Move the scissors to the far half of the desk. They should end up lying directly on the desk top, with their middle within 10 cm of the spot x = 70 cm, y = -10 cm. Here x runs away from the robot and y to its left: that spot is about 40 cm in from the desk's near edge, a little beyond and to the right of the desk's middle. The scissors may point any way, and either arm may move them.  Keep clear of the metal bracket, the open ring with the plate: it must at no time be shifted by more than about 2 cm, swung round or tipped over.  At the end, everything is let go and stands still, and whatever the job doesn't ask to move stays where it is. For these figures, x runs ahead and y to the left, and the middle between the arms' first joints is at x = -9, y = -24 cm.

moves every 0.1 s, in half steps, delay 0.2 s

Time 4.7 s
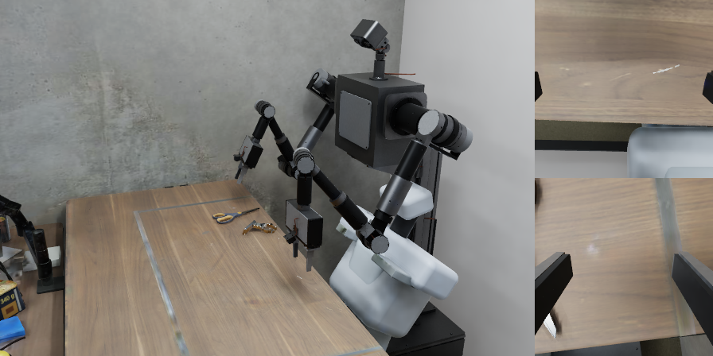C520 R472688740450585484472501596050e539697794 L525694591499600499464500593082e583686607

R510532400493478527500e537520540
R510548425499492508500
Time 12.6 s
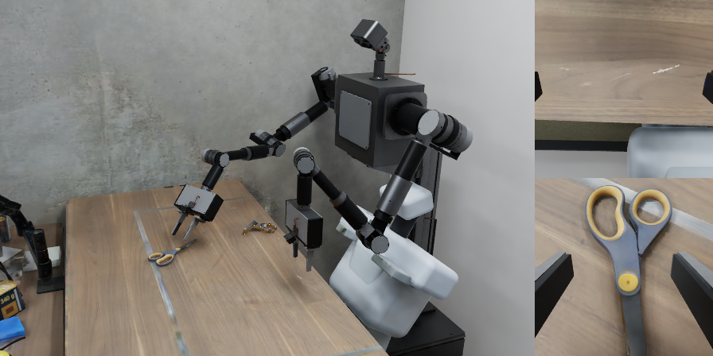C520 R430696646454569445423500564049e511660762 L525694591499600499464500593082e583686607

R517480523
R509490512
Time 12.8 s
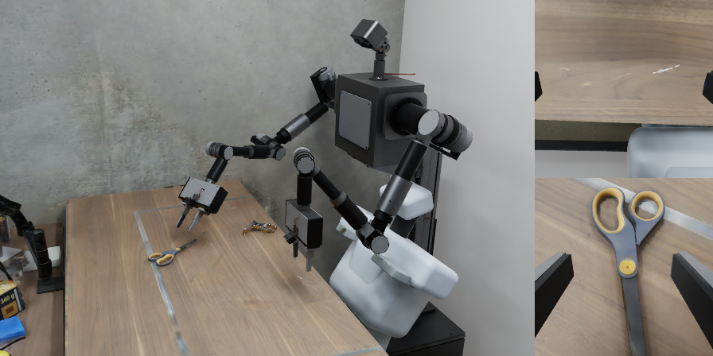C520 R433692649454569444423500564049e512664765 L525694591499600499464500593082e583686607

R501498504
hold
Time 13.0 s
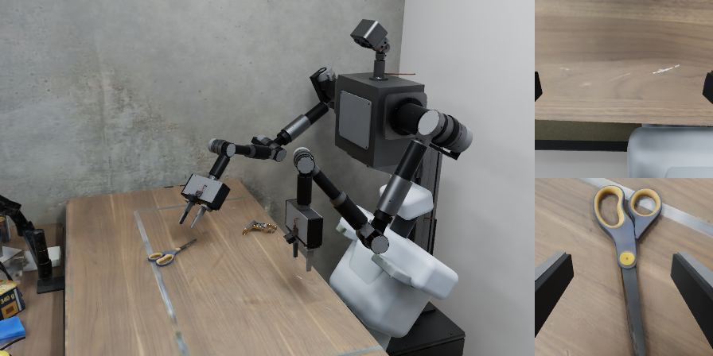C520 R434691651454569445423500564049e512665766 L525694591499600499464500593082e583686607

hold
hold
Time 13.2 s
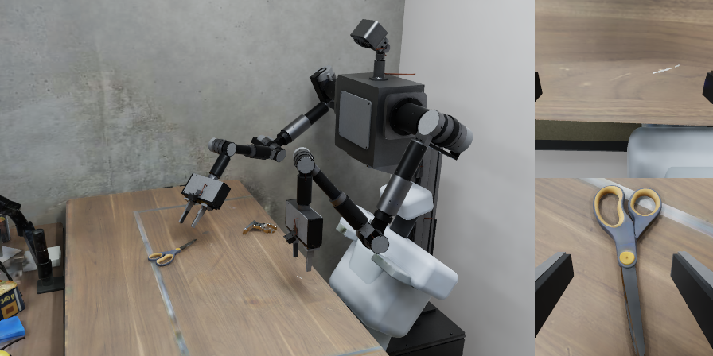C520 R434691651454569445423500564049e512666766 L525694591499600499464500593082e583686607

hold
hold
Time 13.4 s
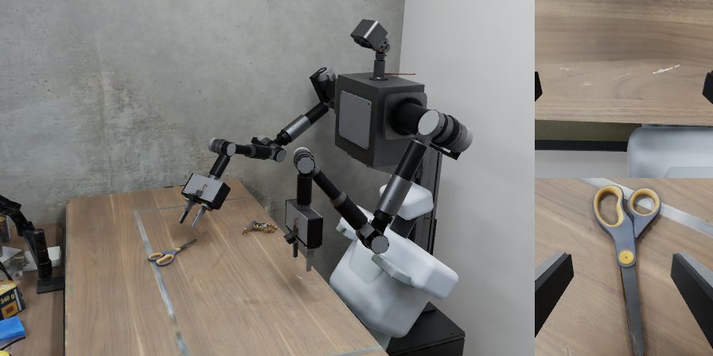C520 R434691651454569445423500564049e512666766 L525694591499600499464500593082e583686607

hold
hold
